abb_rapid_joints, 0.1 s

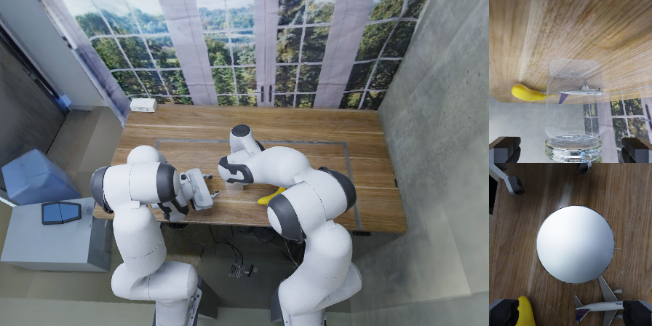R joints 21 15 7 -125 -2 140 -24, 495 8 170, 0 0 -100, 99 14 0, 78. L joints 1 22 6 -146 -107 107 33, 446 142 103, 43 -86 -27, 90 44 1, 78. Camera -116 -43 1235, 52 3 -86, 4 -100 -2
T_ROB_R: MoveAbsJ [20.8,14.8,6.7,-125.4,-2.3,140.3,-23.9], vmax, fine, tool0;
T_ROB_R: g_MoveTo 78.0;
T_ROB_L: MoveAbsJ [0.8,22.1,6.1,-146.3,-106.6,107.0,33.3], vmax, fine, tool0;
T_ROB_L: g_MoveTo 78.0;

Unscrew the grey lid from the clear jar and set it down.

T_ROB_R: MoveAbsJ [21.1,15.9,6.7,-124.8,-3.0,140.6,-23.5], vmax, fine, tool0;
T_ROB_L: MoveAbsJ [1.4,23.5,5.7,-145.6,-107.1,106.2,33.2], vmax, fine, tool0;
